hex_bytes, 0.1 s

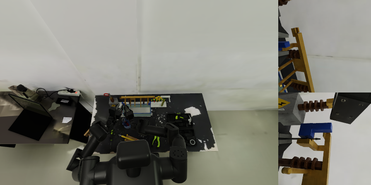R -129 1146 451, -39 14 91, 92 0 39, 3. L -162 1039 417, 29 34 89, 95 -1 -31, 25. Camera 1300, 0 89 47, 100 0 0

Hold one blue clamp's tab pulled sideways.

7EF7FF7DE800800800C1976D7CD7EE7F2797940DA2
